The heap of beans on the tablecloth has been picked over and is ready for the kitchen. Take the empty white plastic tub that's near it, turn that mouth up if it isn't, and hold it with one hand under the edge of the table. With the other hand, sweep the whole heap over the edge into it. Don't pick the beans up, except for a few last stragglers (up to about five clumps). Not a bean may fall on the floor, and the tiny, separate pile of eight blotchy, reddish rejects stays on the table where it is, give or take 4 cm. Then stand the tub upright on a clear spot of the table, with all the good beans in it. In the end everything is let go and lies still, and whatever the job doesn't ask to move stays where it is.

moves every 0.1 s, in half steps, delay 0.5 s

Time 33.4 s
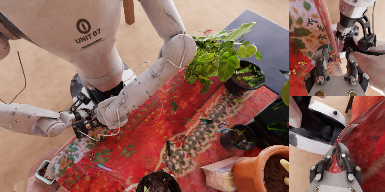C565 R426703320548572550579490439005e337605297 L438673301446582517459456580051e528600342

L549500450500492500500
L548500449500492500500
L545502449500494500500
L542510452
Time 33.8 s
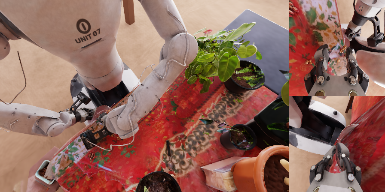C565 R426703320547572551579491439005e337605297 L447673291445582514455456578051e529599342

L541518454e469504483
Re501494490 L524522470e474510490
Re501494490 L504522490
L477514520500498500500
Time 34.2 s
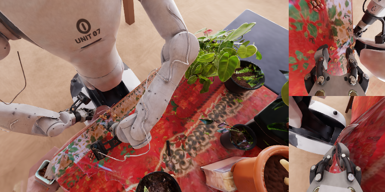C565 R426703320547572551579491439005e337604297 L457674282444582512451456575051e528597340

L461504541
L455500554500498503500
L456500552500496503500
L456500552501494501500
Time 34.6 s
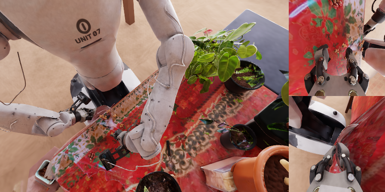C565 R426703320548572550579491439005e338604297 L464677275445583511450457575051e525598338

L452500554501494501500
L452500551
L452500551501496501500e502528531
L453500547500494500500e499530531
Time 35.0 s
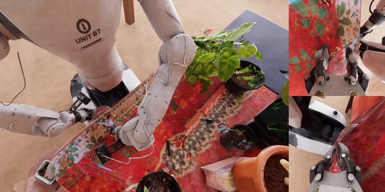C565 R426703320547572550579491439005e338604296 L458678281445583509448457574051e527600342

L455498545500494503500
L459498541
L464500538501496501500
L464500535
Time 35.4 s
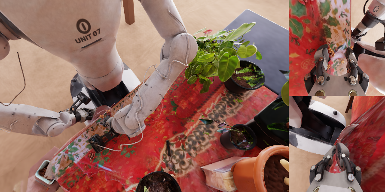C565 R426703320547572551579491439005e338604296 L450679291444583507444457571051e530604347

L464500535500496500500
L464500535
L463498536
L476500524
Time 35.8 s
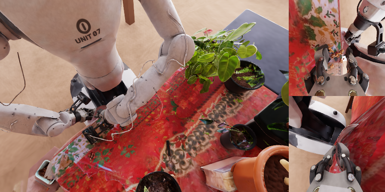C565 R426703320547572551579491439005e338604296 L442678298444583504442457569051e530608352

L487498512
L495480503497500497500
L495466503494500495500e503500503
L496462502491500495500e504498501
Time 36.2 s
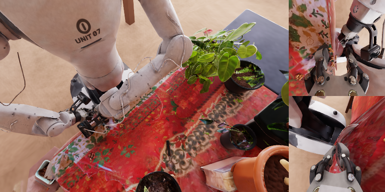C565 R426703320547572550579491439005e338604296 L435678305444583503440457567051e529610354

Re501494490 L497468500493500496500
Re501494490 L499476501496502496500
L499480499496500496500
L499484499
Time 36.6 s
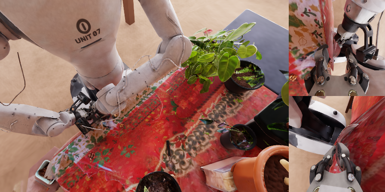C565 R426703320547572550579491439005e338604296 L433677307446584502439459568051e528611354

L497484500497500497500
L500484500496500496500
L499482499
L497488500
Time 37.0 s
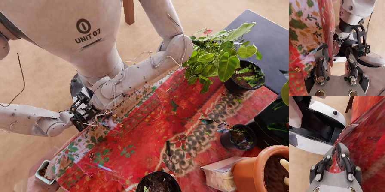C565 R426703320548572550579490439005e338604295 L433671307448586498438464569051e529610354

L499494499
L497496500
L497496500
L497496500
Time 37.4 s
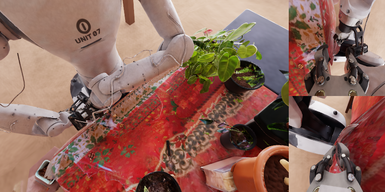C565 R426703320547572551579491439005e338604295 L433668307450587496437467570051e530609353

hold
hold
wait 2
L525504490
L547510480503502503500
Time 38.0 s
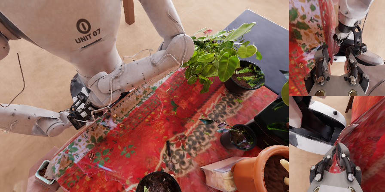C565 R426703320547572551579491439005e338603295 L433667307450587496437467570051e530609353

L563516471504500504500
L565516469504498504500
R506500505 L565516472504498504500
R513500512 L565516472504498504500
R519498517 L565516472506498502500
R520496520 L563514471506498502500
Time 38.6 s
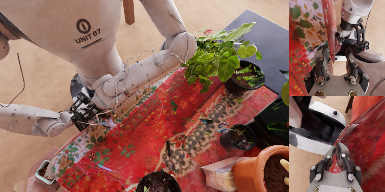C565 R426703320548572551579491439005e338603295 L436667306449586497438466571051e532608354

R518496519 L565516472503498503500e508498509
R518498522 L564518474503498503500e506500508
R518498522 L561524477
R518498522 L560528478
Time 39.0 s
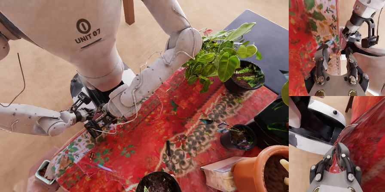C565 R427703321547573550579490439005e338604295 L449670300446584501440460569051e537606356

R518496522 L537528485
R518496522 L517526493
R512498516 L481516521501502501500
R505498510 L457510545
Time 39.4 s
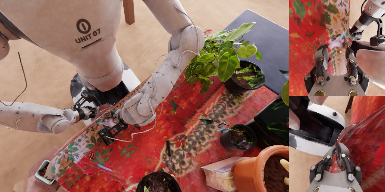C565 R430703324547573550579490439005e340607296 L461673295444583503441457569051e539605357

R500498506 L447504557501508501500
R502498504 L451504558500510500500
R502498504 L455504557500510500500e490522520
L458504556503512500500e487524521
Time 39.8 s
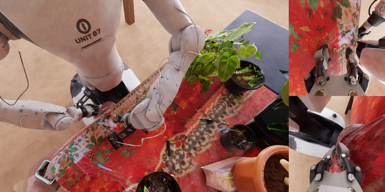C565 R433703327547573550579490439005e341609298 L466677292444583503440457568051e539605358

L462502552501512501500
Re501496490 L463500545501510501500
Re501496490 L466502547501512501500
L469504547500512500500
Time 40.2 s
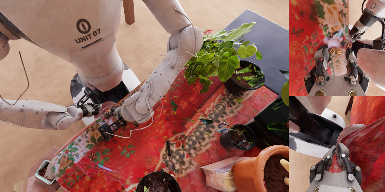C565 R434703327547572550579490439005e341609298 L457678302444583505444457571051e538607360

L469502547500510500500
L470502549501508501500
L481502534
L491504516
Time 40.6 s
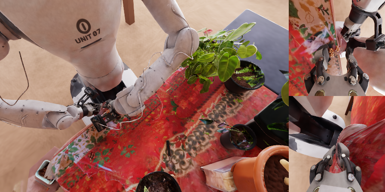C565 R434703328548572551579491439005e341609297 L451678310444582510449457574051e536610362

L500486506497500495500
L500470506494500492500
L499464504493502493500
L501474501493500493500
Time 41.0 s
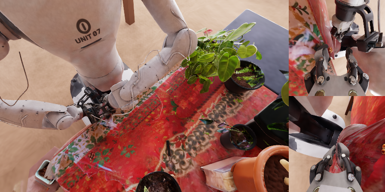C565 R434703328547572551579491439005e341609297 L444678319445582514454457578051e535612364

L503480500494500495500
L501484501
L503486500497500497500
L503486500496500496500e512482487
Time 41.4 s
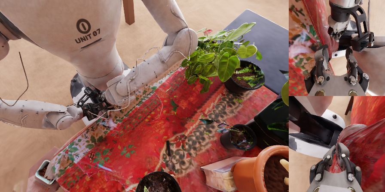C565 R434703328547572550579491439005e341609297 L443674321448584512453460579051e536611364

L503488500e513478482
L504490501497500495500
L504492501
L501496501
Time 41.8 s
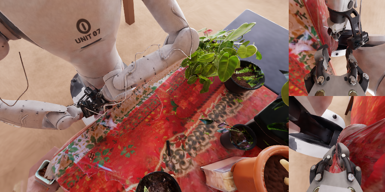C565 R434703328547572550579491439005e341609297 L443670321450586509452464580051e537610363

hold
hold
hold
R472500489 L526498507
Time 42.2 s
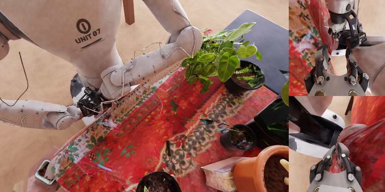C565 R434703328547572550579491439005e341609297 L443667321452587507451467581051e538607361

R445500478 L550494513
R426504472 L566494513
R429504472 L565492515
R427504470 L565492515
R427504470 L565492515
R427504470 L565490515
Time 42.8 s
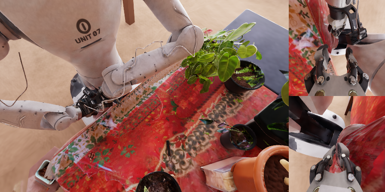C565 R431702326548572551579490439005e340606296 L446666322453588507451467581051e540606362

R427504470 L565488515
R426504472 L562478515500500503500
R426504472 L560468516502502504500
R446468482 L562444518504502504500
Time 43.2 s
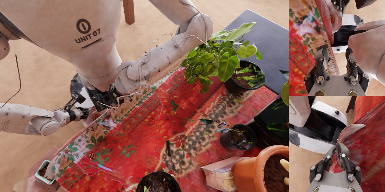C565 R418702321548571551579490439005e335597293 L459665325453588507451467581051e548601371

R468434491 L562426520507504507500
R489408498503500503496 L554412518507506507500
R494404500 L549408517507506507500e525432523
R499410501503498503496 L529444507e518450510
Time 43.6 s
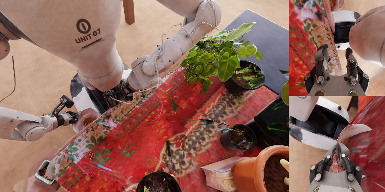C565 R404702315548572550579490439005e333588290 L471661329451587508452466581051e555594380

R499420501 L517486496
R499436499 L501502501
R499438499500498503496
R499430501503498503496 Le505482497
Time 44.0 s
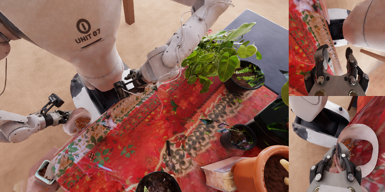C565 R399689313548572551578492438005e331574285 L481646334446583516458457580051e560585386

R500436500 Le505478497
R514440496503500503496 L504500501
R529438494502502504496
R531450492e517454502
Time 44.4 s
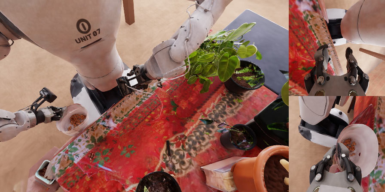C565 R399675313547572552579493439005e333559282 L484641334446583517459457580051e562580387

R543472490499502499496e505492497
R557490487500506500496
R573496487501506499496 Le504480496
R577498485500504497496 Le505480494
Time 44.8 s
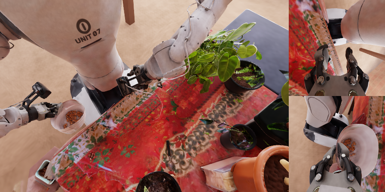C565 R401661312545572553578497438005e336546282 L484642334446583517459457580051e563577386

R578498484500504497496
R577498483500506497496
R578498481498508496496
R577498483498506496496
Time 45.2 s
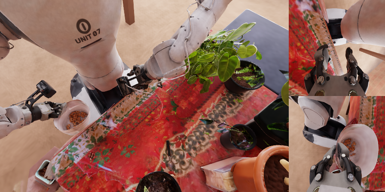C565 R410656310546573552576498435005e337545282 L484642334446583517459457580051e563577386

R577498483500506497496
R580498482501508496496
R581496481501508496496 Le502484494
R578496481500506497496 Le502484494
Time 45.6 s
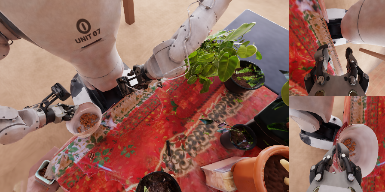C565 R424656307547573550574498432005e333561282 L484642334446583517459457580051e563575386

R580498482498506496496
R578498484500506497496
R564516488e549554487
R553532488500504497496e542538486
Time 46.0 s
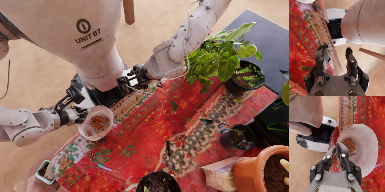C565 R438657304550573547570498429005e334583285 L484641334446583517459457580051e563574386

R525534493
R510524498
R503512500501500499514
R500504503501500499511
